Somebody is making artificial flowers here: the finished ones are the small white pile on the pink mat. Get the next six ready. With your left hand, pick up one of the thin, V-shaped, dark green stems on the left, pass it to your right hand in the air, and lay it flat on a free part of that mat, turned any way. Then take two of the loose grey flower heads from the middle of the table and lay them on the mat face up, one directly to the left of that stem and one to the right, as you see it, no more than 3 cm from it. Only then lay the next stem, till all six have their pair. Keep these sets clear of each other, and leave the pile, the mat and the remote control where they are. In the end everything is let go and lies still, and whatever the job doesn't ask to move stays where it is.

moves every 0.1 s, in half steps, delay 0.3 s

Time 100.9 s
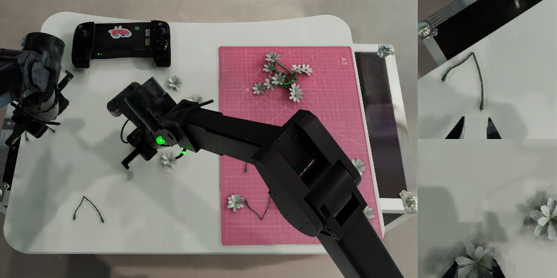C566 R468712345465588532568500574024 L418701349471594517554501584017

R502502498
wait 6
R508482497
R512460496
R549440488498506500500
R573422488503510506500
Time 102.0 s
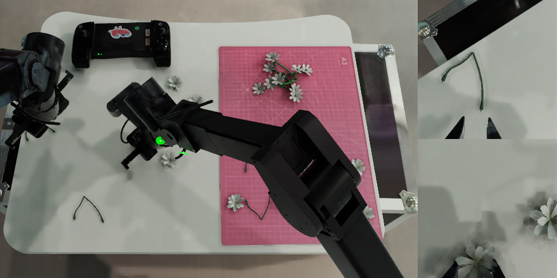C566 R468711345466589532568500574024 L418701349471594517554501584017

R597430488506516509500
R608450488508520511500
R607476486506522511500
R602486489508522511500
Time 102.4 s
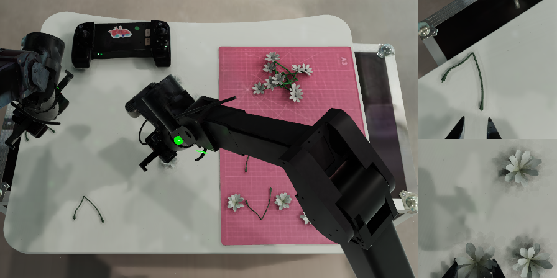C566 R484703340472591531572498570024 L418701349471594517554501584017

R580500495508516511500
R563510500508512511500
R534516507508506511500
R512518510508502511500
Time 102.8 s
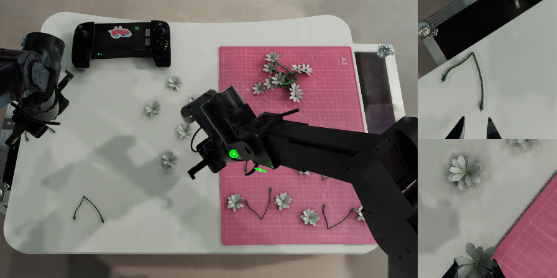C566 R508704334477591534581498559024 L418701349471594517554501584017

R490510516510498513500
R486508512508496511500
R482500513506498509500
R484498513506498509500
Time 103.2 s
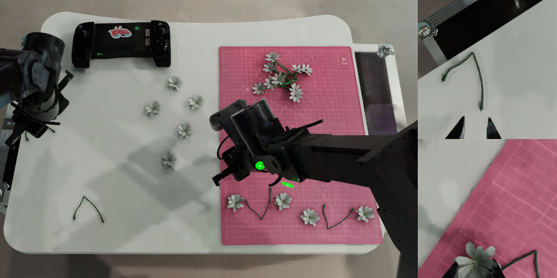C566 R515710333478591536583498556024 L418701349471594517554501584017

R485498509505498507500
R487496506503498508500
R488496504503498506514
R488498504501498506513
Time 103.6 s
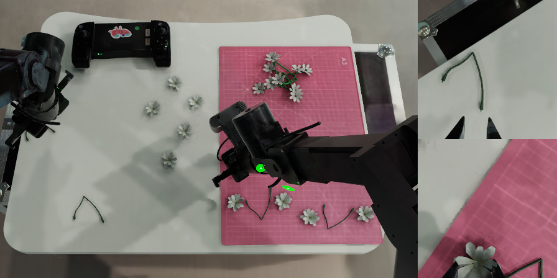C566 R514711335476589538583499556024 L418701349471594517554501584017

R488498504501498506509
R484498499501496506500
R484496499501496506500
R484498499501496506500
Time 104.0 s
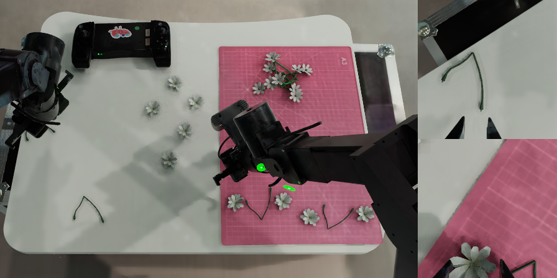C566 R515711335477589539583497555035 L418701349471594517554501584017

R486498498499496508500
R484496499501496508500
R484498499501496508500
R484498499501496506500
R486498498499496506500
R486498498499496506500
R486498498499496506500
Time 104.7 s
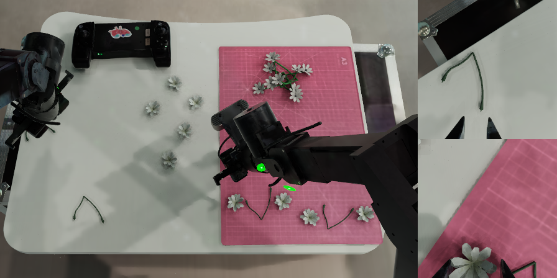C566 R515711336477589540583498555036 L418701349471594517554501584017

R486498498499496506500
R481476497499496506500
R479456495499496506500
R442434491496486503506
R406418495496480501506
R380436487492474499500
R379462480489474496500
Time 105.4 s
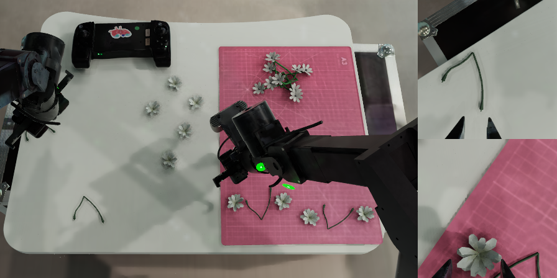C566 R513707334477591536582498557038 L418701349471594517554501584017

R397490481489478494500
R410498484491482497500
R437504496496490501500
R456506501499494504500
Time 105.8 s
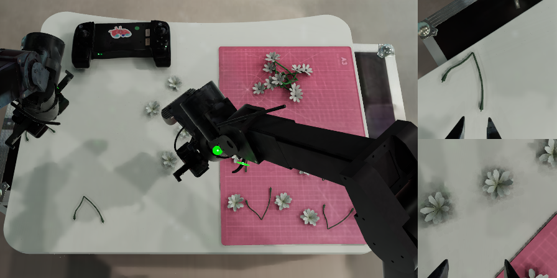C566 R491699331476594526571498570042 L418701349471594517554501584017

R472500503501498506500
R481492505501498506500
R483486507501500508500
R483486505503500508500
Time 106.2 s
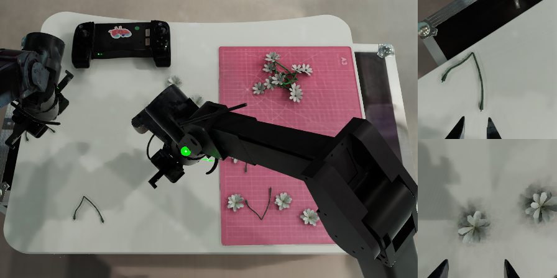C566 R485702330478595522568498574042 L418701349471594517554501584017

R483486505503500508500
R485486505503498508500
R487488506501500508500
R489490506501500506500
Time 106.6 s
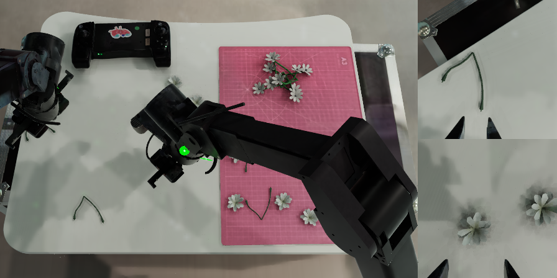C566 R484702330479595522568498574042 L418701349471594517554501584017

R492492503
R496494503
hold
hold
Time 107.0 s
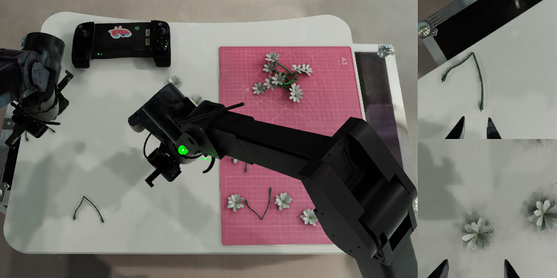C566 R483701331476594523567499574042 L418701349471594517554501584017

R496520503
R493542505
R493556507
R498560502
R498544500
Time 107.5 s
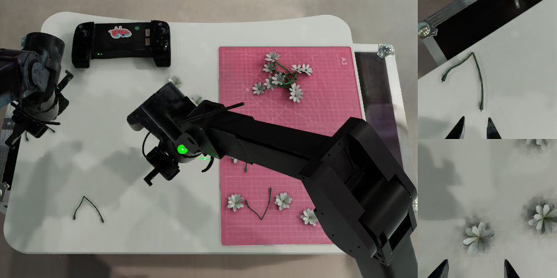C566 R482703332475594524567500574042 L418701349471594517554501584017

R500530500
R502518500
R504514497
R505512495500500498495
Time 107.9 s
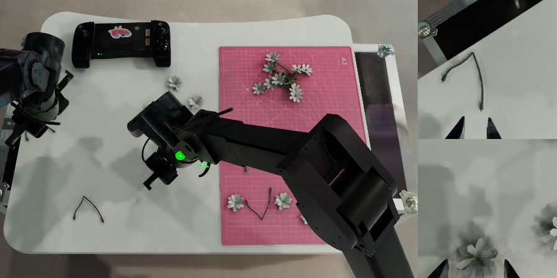C566 R481710332475594523567500574042 L418701349471594517554501584017

R505512495498500498495
R504510497498500498492
R502504500500500500492
R502502500500500500492
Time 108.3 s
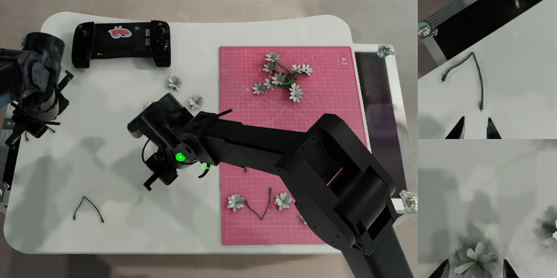C566 R481711332475594523567500574038 L418701349471594517554501584017

R500502498500500500492
R502502498500500498492
R502502500500500498492
R502502500500500498492
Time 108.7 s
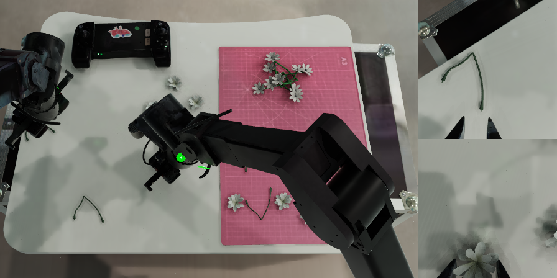C566 R481712332475594523568500574027 L418701349471594517554501584017

R502502500500500498492
R502502500500500498495
R502502500500500500495
R502502500500500500506
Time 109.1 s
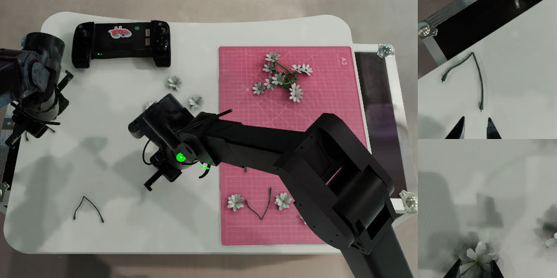C566 R481711332475594523568500574022 L418701349471594517554501584017

hold
hold
hold
R510478498 L496510503
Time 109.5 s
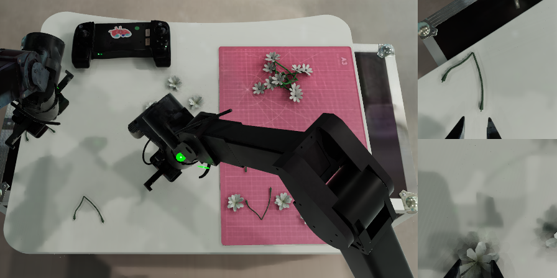C566 R481711332475594523568500574022 L418701349471594517554501584017

R516454499 L493520507
R563438502500510500500 L492534512
R599428512503520504500 L490542512
R632446517502532502500 L492540512502502500500
R638466516502538502500 L493534509
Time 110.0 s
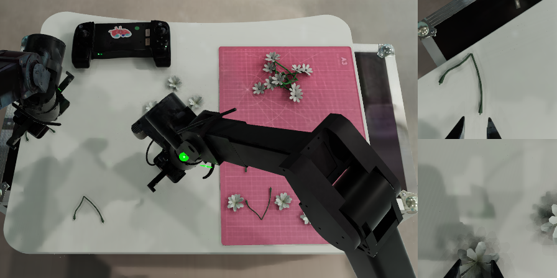C566 R486707331476595522569500573022 L418704350471594517554501584017

R638486516503540504500 L497524507
R635494518505542505500 L499518504
R619506521505534505500 L500514502
R603516519507526503500 L500512502
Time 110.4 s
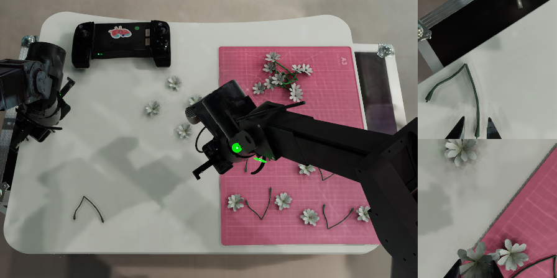C566 R513701332483595526583499555022 L416711351471594517554501584017

R568526517507514503500 L502508502
R543528515507506503500 L502506500
R515522516507500505500 L502506500500502498495
R502520512505498505500 L502508500500502498495
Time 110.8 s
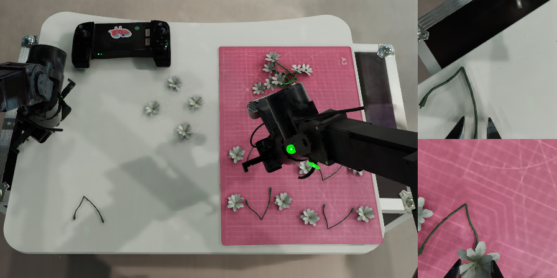C566 R535706334490595529593499537022 L416712352471594518554501584017

R494512511505498503500 L502508500500502498493
R493506509 L504506499499500496494
R495500509 L504508499499500496495
R495498507 L506508499499500496495
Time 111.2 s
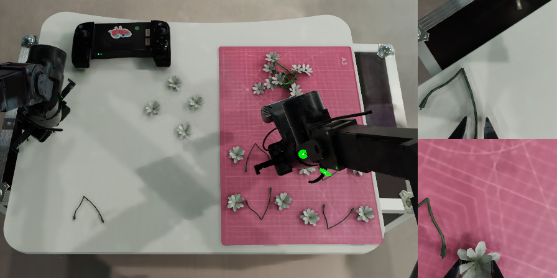C566 R538711334489595531593499537022 L416712352470594518555501584011

R495498505503498504515 L506506499499502496495
R495498505503498504515 L508508499
R495498505503498504510 L506506499
R492498503 L506506499
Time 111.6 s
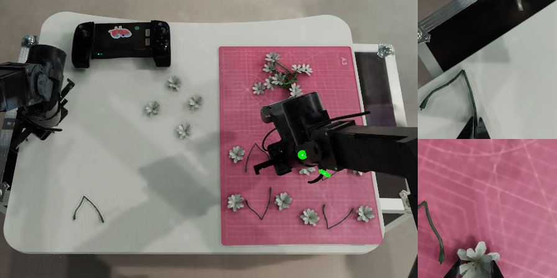C566 R538711335489594531593499537026 L415712352470594518554502584003

R492498503 L506506499499500496506
R494498501 L506506499
R496498501 L506506499
R496498501 L506506499
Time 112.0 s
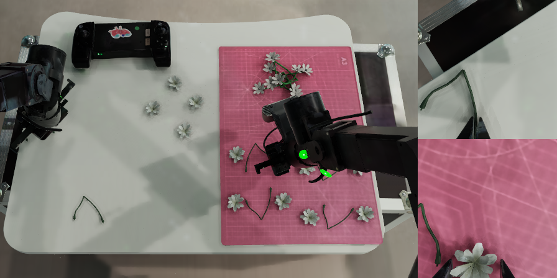C566 R538711335488594532593500537036 L415712352470594518554502584003

R496498501 L506506499
L506506499
L506506499
L506506499
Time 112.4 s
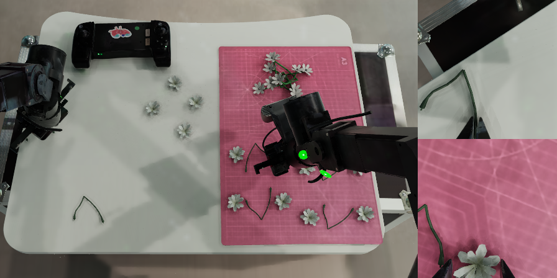C566 R537711335487594532593500537036 L415712352470594518554502584003

L506506499
L506506499
L506506499
R500486502 L510484498
R502474500 L512464498
R498452500499500504495 L535428492501502482500
R494436499498500511495 L558396492505500471500
R486424498496500527492 L582394491509500454500
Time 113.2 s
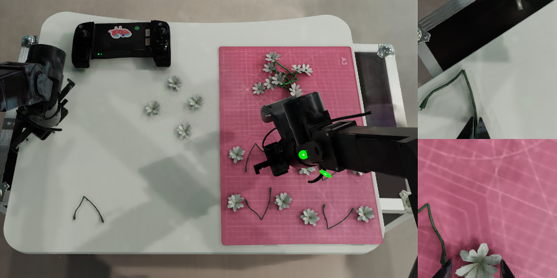C566 R537709335487594532593500537036 L416711351472594517555502584003

R481422497494500539492 L593408485509500442500
R475426496494500548492 L596422482507502434500
R469430497492498550500 L597426484509502430500
R467436497492498552500 L595434484508502428500
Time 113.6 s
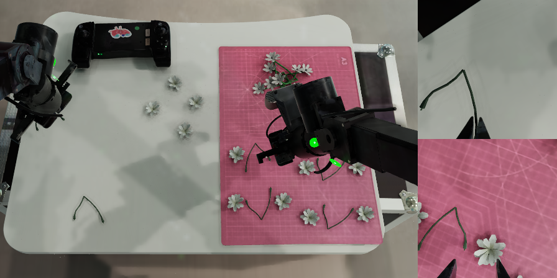C566 R535696336473591531592514538026 L429693350497598522553483583003

R465438498494500552500 L593434489510500427500
R462438500495500554500 L594434491512500425500
R460438503495498556500 L594432493514502425500
R460438503495498556500 L592432495514502425500
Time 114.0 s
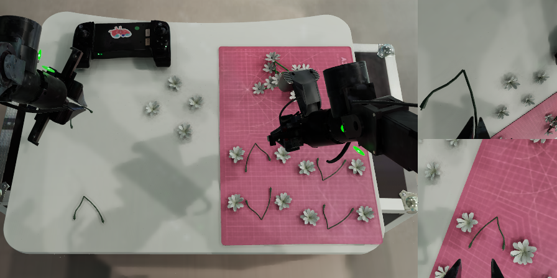C566 R530684336446580528583543536022 L447682347539588526540458581003

R458438501495498556500 L592428495514502427500
R456438503495500554500 L588430495513502431500
R456436503497500553500 L585430496512502437500
R456442505498500547500 L577434497511502443500
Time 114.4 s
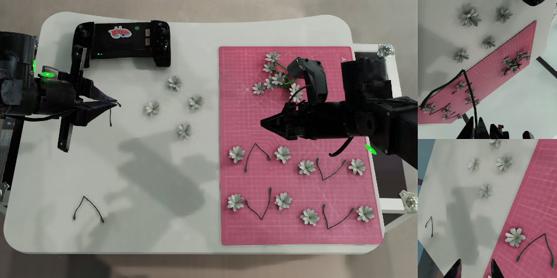C566 R523674336423558526564569533022 L463674345573560532515440579003

R459446507497498541500 L572436496512502447500
R461456507497498533500 L570440494510500452500
R464462506497498529500 L570440494509500456500
R468472505498500523500 L564440495510500460500
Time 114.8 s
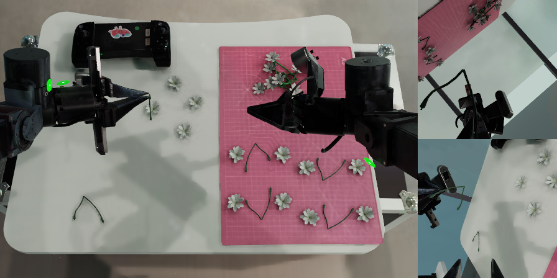C566 R515665337410535526542585531022 L478665344589529534493434575003

R473478507499500516500 L558446496508498464500
R481486505500500512500 L546454498506498473500
R485492507501500508500 L538462498505498481500
R493494505 L520472501504498489500
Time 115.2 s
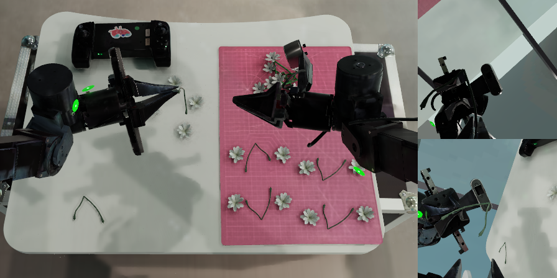C566 R509660338406522525529591529022 L491658343594506534478435573003

R498496502 L507482503505498493500
R500496502 L501488504
R498496502 L501488504
R501498504 L501488504
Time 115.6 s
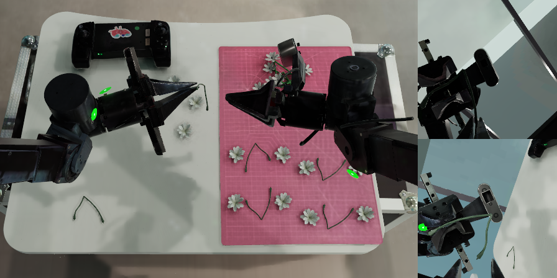C566 R507660338405519525526592529022 L496654342594499534473436572003

L499488504
L498490502
L500494500
L500496500
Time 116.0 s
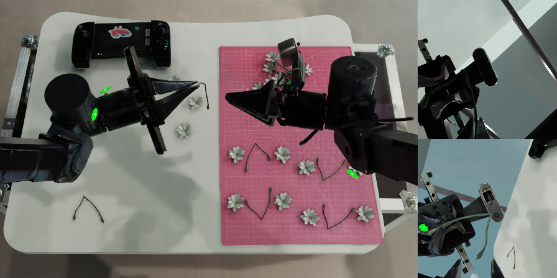C566 R507659339405519525526592530022 L496654342594498534472436572003

L500496500
hold
hold
R485504507498500498500
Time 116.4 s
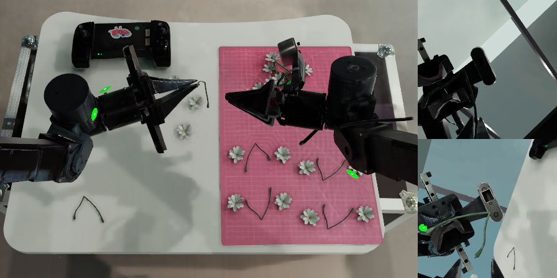C566 R507660339405519525526592530022 L496653342594497535472436571003

R472510513497498496500
R463514512495498495500
R463516512495500495500
R471512509
R479510508
R488506504498500498478
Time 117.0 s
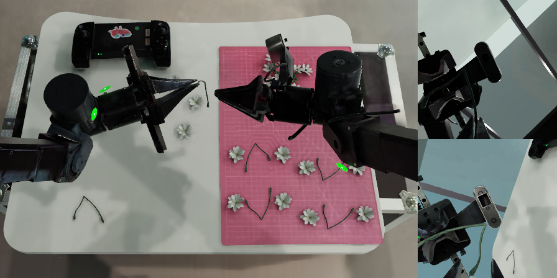C566 R501661341405521524528592529022 L496653342594497535472435571003

R496502503500500498478
R500500500500500500490
R502504498
hold
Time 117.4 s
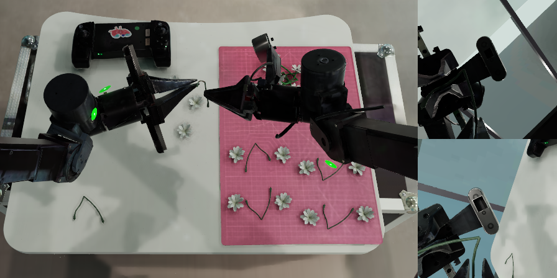C566 R498662342405522524529592528001 L496653343594497535472436571003

hold
hold
hold
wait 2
L500500500500500500515
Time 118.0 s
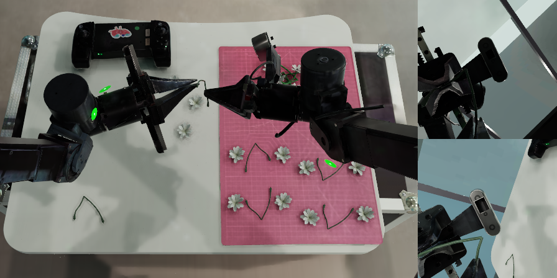C566 R498662342405522524528592529001 L496653342594497535472436571003

L500500500500500500515
L498500500500500500510
R498496502
R498496502
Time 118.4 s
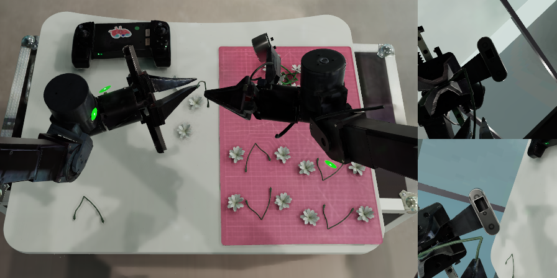C566 R498663342405523523529592528001 L496653342594497535472435571016

R500496502
R522496498 L482508491498500502500
R544498497 L462514480499500504500
R577508497502502486500 L446530466502504522500
R595518500502502473500 L442542457504506538500
R604532503501502459500 L450552456504508548500
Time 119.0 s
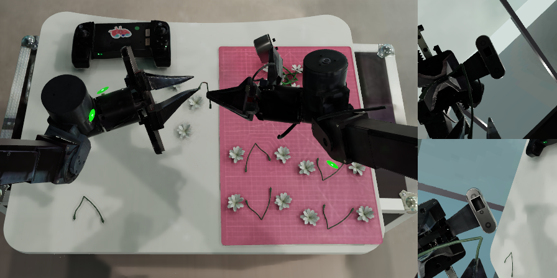C566 R502663342406523524529592528001 L492654341594498535472436572017

R602542503502502453500 L457560459502510550500
R606552503503504443500 L459562458501510553500
R613558508504506437500 L459558458501512555500
R615562509503506431500 L456562457502512562500
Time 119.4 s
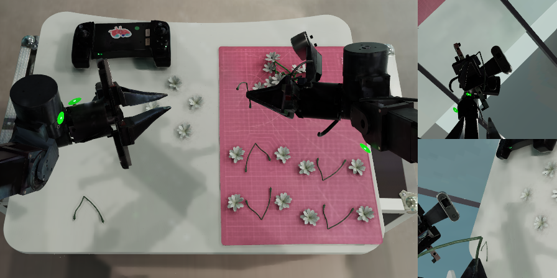C566 R521667344413541527548583528001 L482659334592520533491429570017

R613564512504506428500 L452566453504512570500
R609572512502508429500 L449570450503512577500
R610578516502508429500 L447568450503514579500
R608584518501508433500 L447568448503514579500
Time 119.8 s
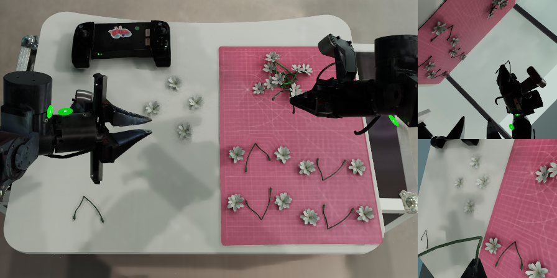C566 R541676346438572532579555528001 L474668327580552529521429568017

R605588519502508437500 L445568450503514581500
R584586518504506451500 L443568451503514581500
R565584514504506461500 L442566453503512579500
R540570512503504479500 L439570451503510577500
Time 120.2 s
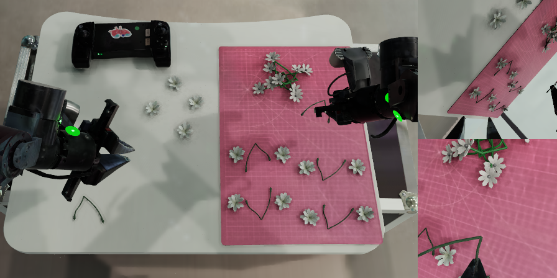C566 R560692349475590535595517525001 L465679319549583526557447562017

R524556510502502489500 L437574450502510575500
R511538506 L440570455501508565500
R505526503 L445564462501506555500
R504518501 L459550474500504538500
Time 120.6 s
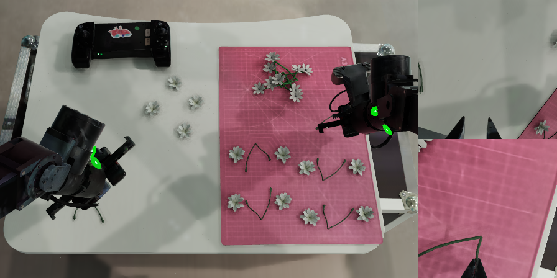C566 R568706351490593536597501523001 L456690311509596528580477555017

R502514500 L473540484500502526500
R504510497 L485522494500500514500
R504506497 L489510496499500508500
R502502498500502500514 L489504496
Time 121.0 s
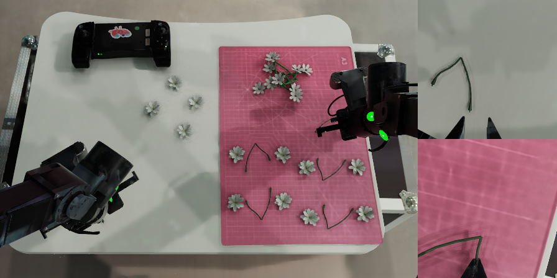C566 R568709352491593537597500524001 L449700306486595529586497552017

R504502497500502500514 L489506494497500507500
R504504497500502500510 L491506493497500507500
R502502498 L491506493497500507500
L493504493
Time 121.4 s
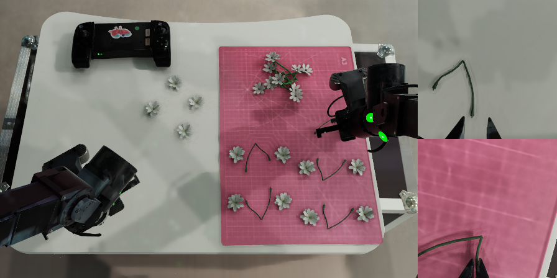C566 R569710352491592537597500524012 L449700306485594529586498552017

L493502495
L495502497
hold
hold
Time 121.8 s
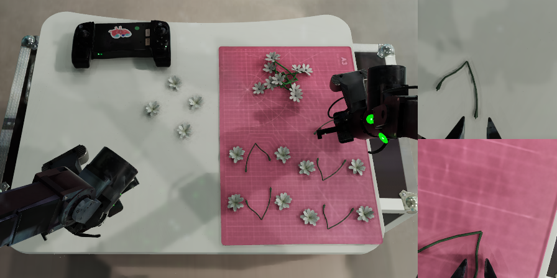C566 R569710351491592537597500523013 L448701306483594529586500551017

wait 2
R490478500
R482458499
R434448495500494500529
R395450491498488500529
R366464486498480502517
